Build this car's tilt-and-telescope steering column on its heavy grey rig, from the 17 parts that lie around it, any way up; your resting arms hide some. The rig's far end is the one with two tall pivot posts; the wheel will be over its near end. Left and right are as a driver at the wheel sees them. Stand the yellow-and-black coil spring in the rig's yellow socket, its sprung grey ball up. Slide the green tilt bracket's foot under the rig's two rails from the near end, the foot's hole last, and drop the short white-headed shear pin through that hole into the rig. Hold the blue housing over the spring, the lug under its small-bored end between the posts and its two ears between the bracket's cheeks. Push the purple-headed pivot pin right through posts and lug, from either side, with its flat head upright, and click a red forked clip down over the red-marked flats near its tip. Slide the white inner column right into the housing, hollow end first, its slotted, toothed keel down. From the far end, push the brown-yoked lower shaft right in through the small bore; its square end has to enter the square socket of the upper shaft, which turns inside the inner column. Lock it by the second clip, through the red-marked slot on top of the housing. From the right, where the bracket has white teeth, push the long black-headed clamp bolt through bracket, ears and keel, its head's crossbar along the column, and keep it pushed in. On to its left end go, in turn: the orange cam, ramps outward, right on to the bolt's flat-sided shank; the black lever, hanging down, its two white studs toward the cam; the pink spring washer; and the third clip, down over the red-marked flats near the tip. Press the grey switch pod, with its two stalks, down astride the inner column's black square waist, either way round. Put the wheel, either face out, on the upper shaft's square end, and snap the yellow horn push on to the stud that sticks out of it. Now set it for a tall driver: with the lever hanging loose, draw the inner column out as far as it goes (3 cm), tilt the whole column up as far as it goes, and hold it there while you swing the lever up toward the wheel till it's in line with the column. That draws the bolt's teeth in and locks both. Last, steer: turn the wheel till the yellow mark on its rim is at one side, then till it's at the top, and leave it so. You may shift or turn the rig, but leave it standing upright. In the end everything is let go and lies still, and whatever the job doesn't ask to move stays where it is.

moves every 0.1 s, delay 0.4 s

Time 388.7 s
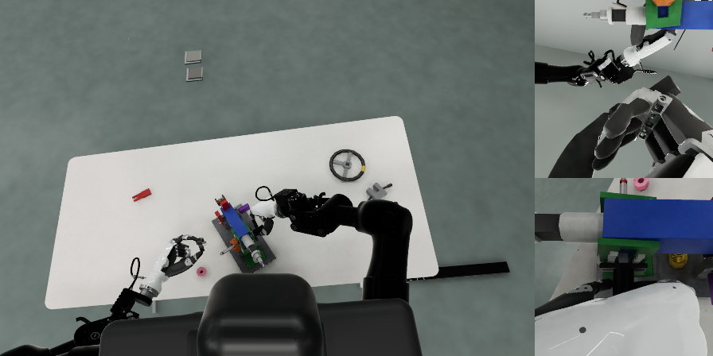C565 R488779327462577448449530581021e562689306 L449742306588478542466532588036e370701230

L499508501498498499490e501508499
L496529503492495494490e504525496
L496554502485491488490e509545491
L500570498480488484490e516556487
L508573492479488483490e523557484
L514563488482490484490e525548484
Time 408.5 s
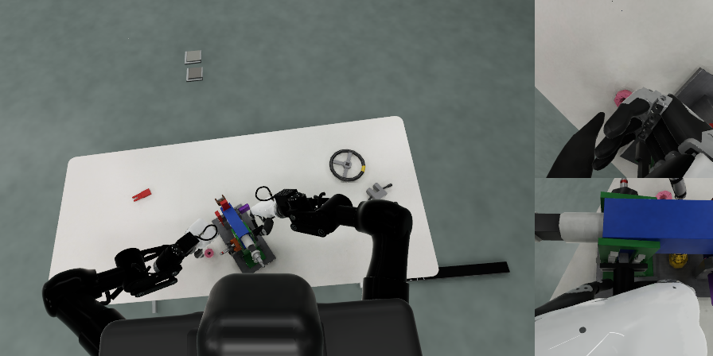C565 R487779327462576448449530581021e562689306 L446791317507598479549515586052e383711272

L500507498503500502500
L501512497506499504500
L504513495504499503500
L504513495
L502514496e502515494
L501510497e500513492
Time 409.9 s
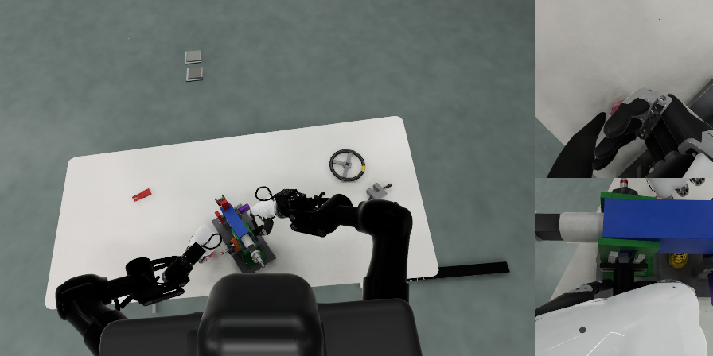C565 R487779327462576448449530581021e562689306 L447800315504599485547511587036e385721269

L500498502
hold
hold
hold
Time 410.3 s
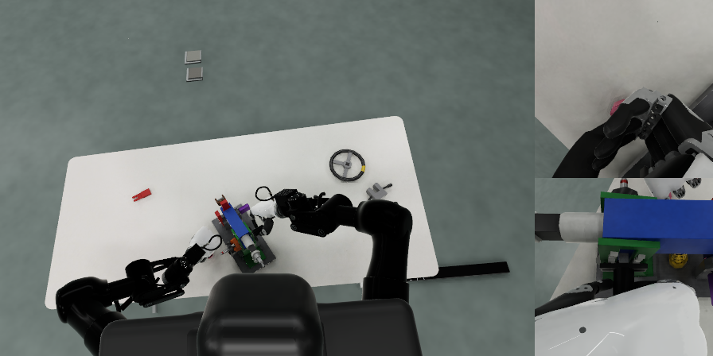C565 R487779327462576448449530581021e562689306 L447801315503599485548512587000e385722268

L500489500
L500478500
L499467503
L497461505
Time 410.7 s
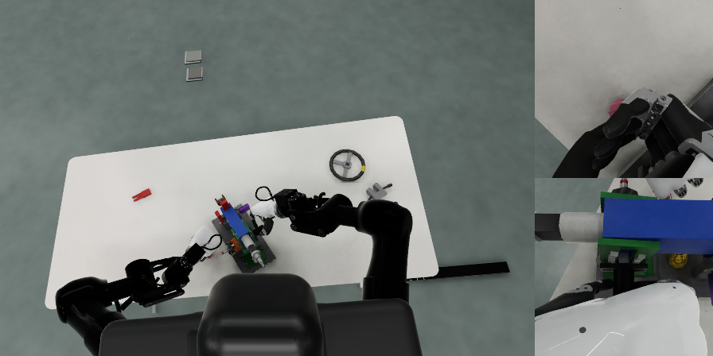C565 R487779327462576448449530581021e562689306 L447800315503599486547511587000e385721268

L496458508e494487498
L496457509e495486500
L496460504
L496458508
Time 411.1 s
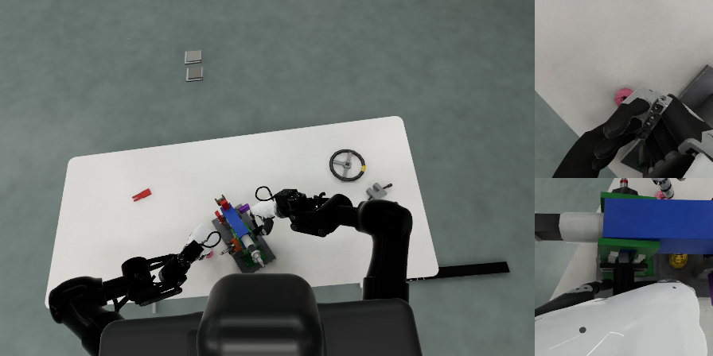C565 R487779327462576448449530581021e562689306 L447788315504599484547512587000e383717268

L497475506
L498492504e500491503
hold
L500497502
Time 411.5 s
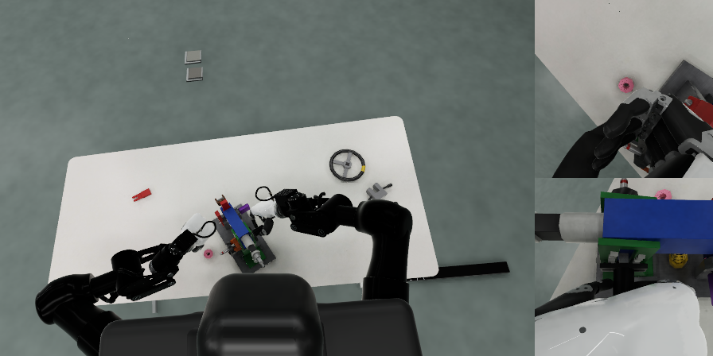C565 R487779327462576448449530581021e562689306 L445771317504599484547512587000e381711268

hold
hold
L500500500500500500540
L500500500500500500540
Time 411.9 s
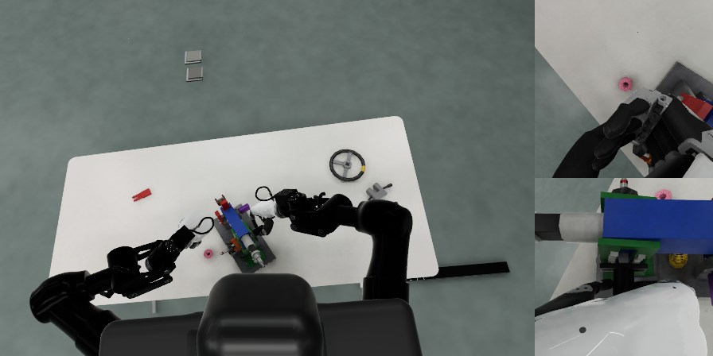C565 R487779327462576448449530581021e562689306 L445769318503599485547511587000e380708269

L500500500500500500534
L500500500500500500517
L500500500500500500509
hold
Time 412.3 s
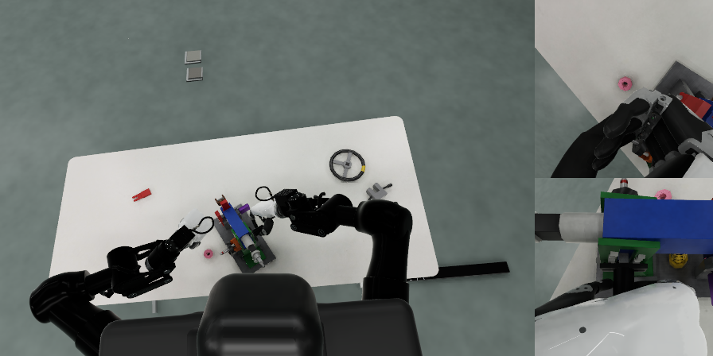C565 R487779327462576448449530581021e562689306 L445769318503599486548511587024e380708269

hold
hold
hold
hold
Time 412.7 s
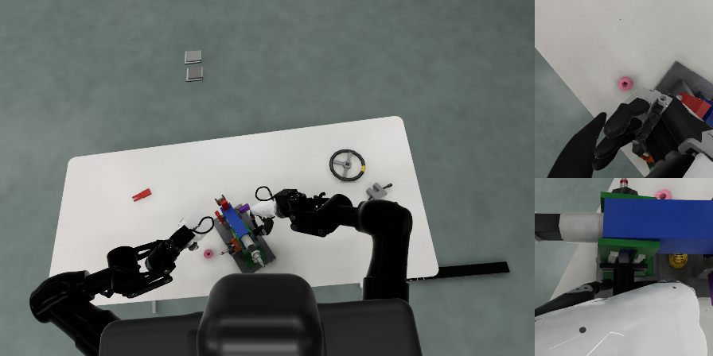C565 R487779327462576448449530581021e562689306 L445769318503599486548511587047e380708269

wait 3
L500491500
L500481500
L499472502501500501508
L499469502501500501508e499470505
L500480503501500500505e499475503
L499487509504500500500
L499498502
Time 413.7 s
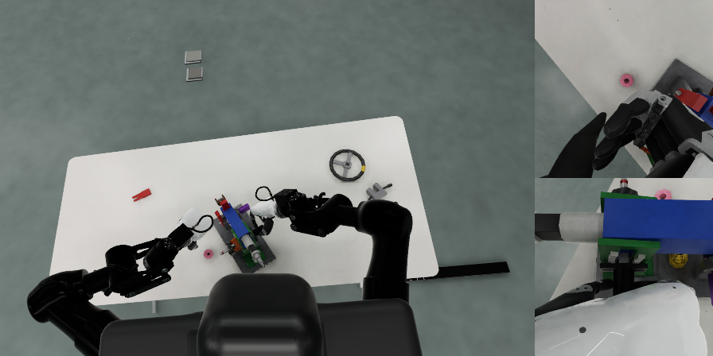C565 R487779327462576448449530581021e562689306 L445763317503599484547512587050e380704269

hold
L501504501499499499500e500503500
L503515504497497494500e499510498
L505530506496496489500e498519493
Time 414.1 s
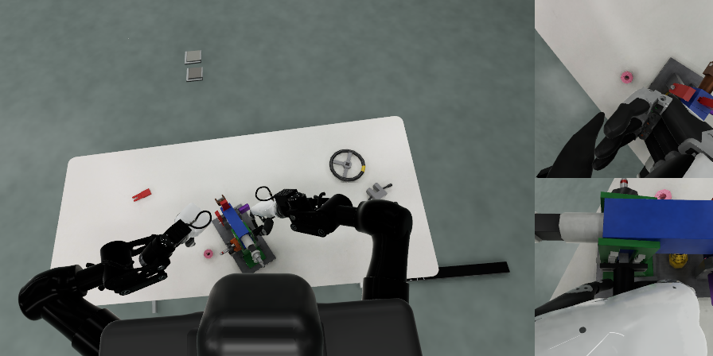C565 R487779327462576448449530581021e562689306 L445758318503599486547511587052e380699270

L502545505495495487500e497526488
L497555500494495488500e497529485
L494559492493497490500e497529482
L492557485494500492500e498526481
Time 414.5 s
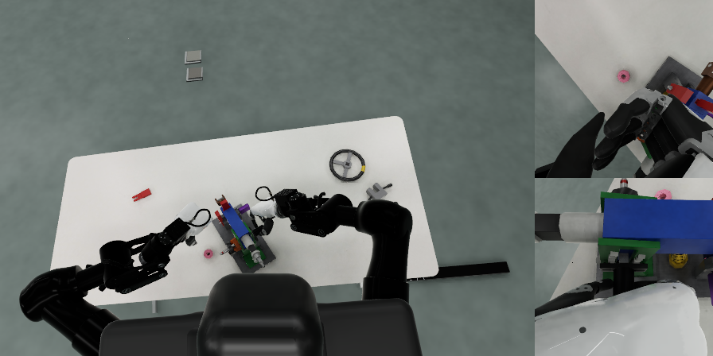C565 R487779327462576448449530581021e562689306 L446763321512598484545509589052e379703268

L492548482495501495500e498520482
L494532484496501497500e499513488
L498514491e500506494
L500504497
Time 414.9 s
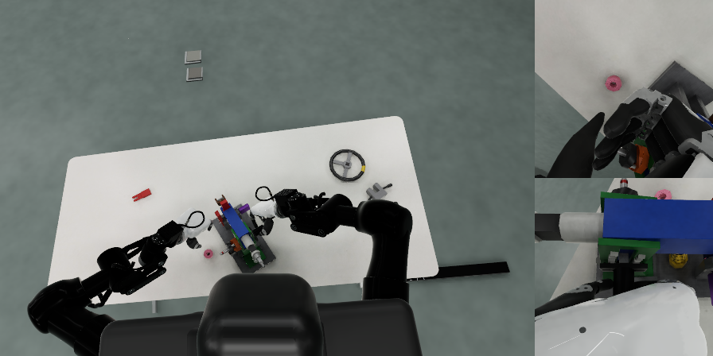C565 R487779327462576448449530581021e562689306 L444784321527594480544507590052e378712263

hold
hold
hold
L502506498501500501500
